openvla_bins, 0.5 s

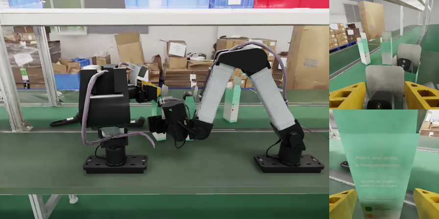R -14 36 840, -34 -21 91, 94 -15 32, 70. L -38 -82 802, 86 -17 47, 50 34 -80, 45. Camera 420, 0 -94 -35

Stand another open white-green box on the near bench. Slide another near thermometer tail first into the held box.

136 130 104 127 127 129 190 103 110 144 101 97 140 120
